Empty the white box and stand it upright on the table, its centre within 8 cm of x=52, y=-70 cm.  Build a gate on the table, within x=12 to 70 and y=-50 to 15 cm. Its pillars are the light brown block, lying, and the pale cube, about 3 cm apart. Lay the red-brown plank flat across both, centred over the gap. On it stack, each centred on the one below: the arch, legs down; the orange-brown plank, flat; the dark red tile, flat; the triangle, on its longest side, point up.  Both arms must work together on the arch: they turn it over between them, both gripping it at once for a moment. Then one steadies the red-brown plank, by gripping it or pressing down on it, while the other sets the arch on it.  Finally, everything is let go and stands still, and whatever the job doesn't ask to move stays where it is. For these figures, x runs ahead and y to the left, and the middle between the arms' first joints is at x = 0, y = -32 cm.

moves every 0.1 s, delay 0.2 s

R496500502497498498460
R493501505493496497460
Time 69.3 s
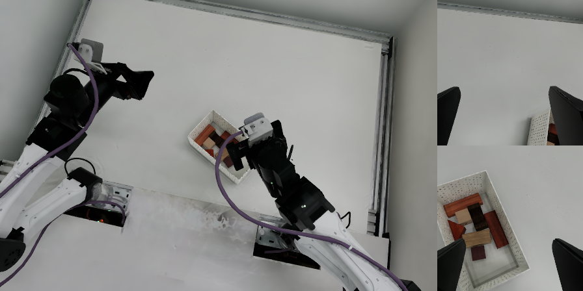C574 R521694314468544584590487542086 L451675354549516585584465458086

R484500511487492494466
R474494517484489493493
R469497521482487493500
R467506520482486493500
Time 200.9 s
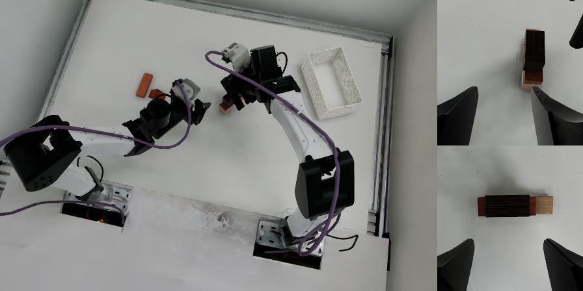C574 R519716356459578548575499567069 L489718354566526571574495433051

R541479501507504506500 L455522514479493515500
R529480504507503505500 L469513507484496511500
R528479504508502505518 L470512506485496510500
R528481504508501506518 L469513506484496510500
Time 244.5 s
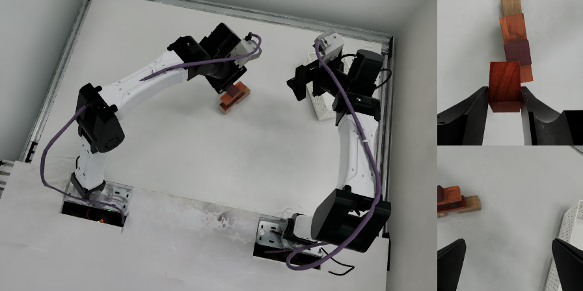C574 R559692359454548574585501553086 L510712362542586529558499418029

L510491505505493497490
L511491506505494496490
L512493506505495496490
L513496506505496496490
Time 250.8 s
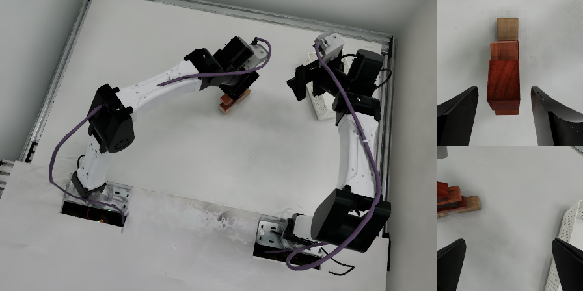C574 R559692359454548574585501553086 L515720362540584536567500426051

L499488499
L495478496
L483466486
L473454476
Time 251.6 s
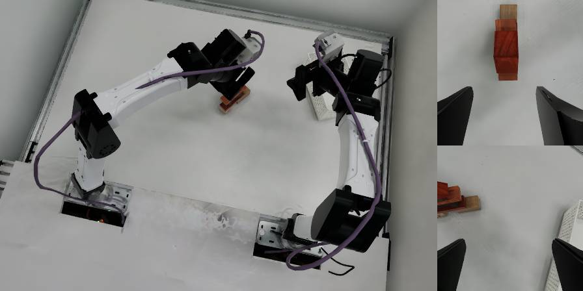C574 R559692359454548574585501553086 L507702355543582538567499425084

L469512472499499504500
L476508478
L481504483
L485503488
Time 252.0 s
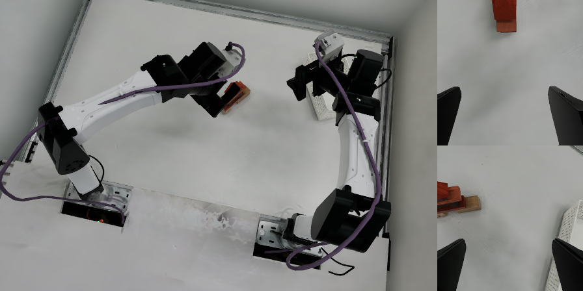C574 R559692359454548574585501553086 L497702345540584535566500425085

L488505491
L490507492
L492509493
L492509494
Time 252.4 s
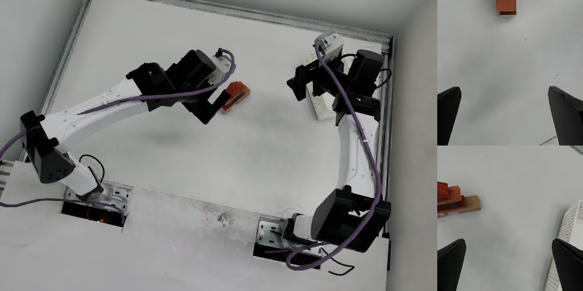C574 R559692359454548574585501553086 L491700340541584536567500426085

L492509494
L492509494
L493509494
L495510497
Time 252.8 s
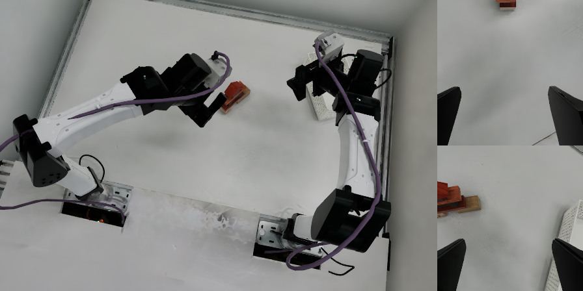C574 R559692359454548574585501553086 L489699338541583537567500426085

L497511499
L498512500
L498512500
L498512500
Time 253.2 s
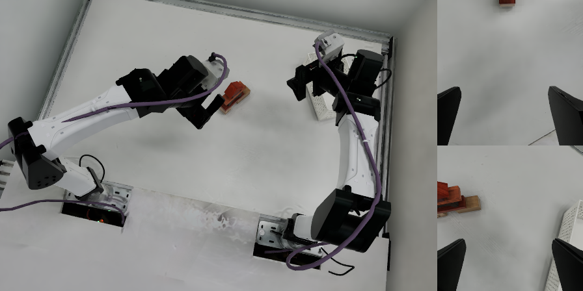C574 R559692359454548574585501553086 L488699337542583537567499426085

L499510500
L501506501
L502502501
L502501501
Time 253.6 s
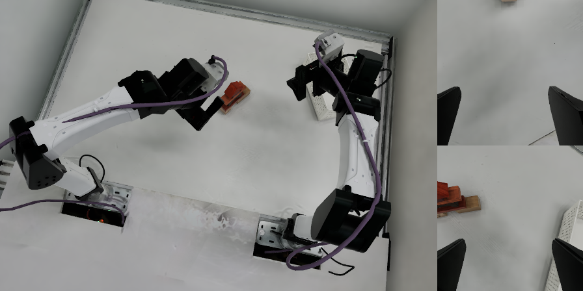C574 R559692359454548574585501553086 L487701337540584537567501426085

hold
hold
L499502500
L499502500
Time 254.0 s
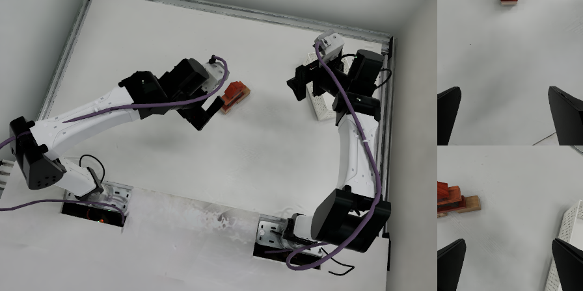C574 R559692359454548574585501553086 L488701337540583537567501426085

L499502500
hold
hold
hold
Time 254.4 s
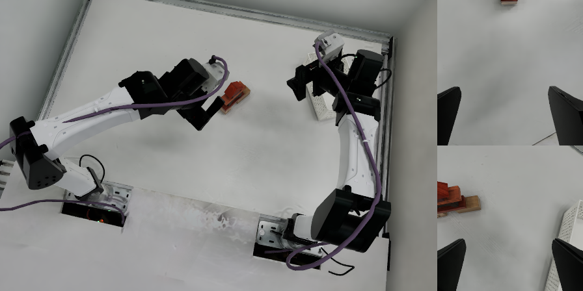C574 R559692359454548574585501553086 L488701337540584537567501426085

hold
hold
hold
hold
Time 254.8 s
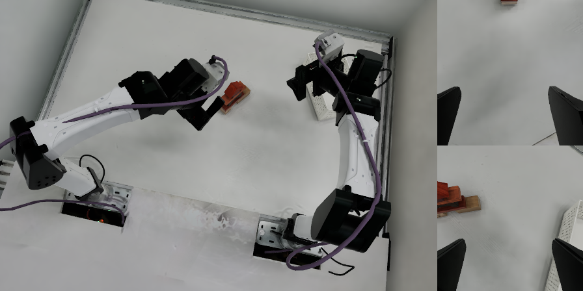C574 R559692359454548574585501553086 L488701337540584537567501426085

hold
hold
hold
hold
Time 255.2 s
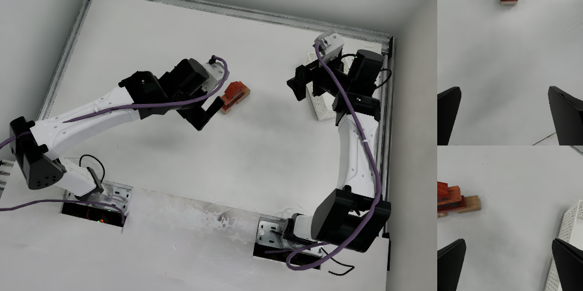C574 R559692359454548574585501553086 L488701337540584537567501426085

done
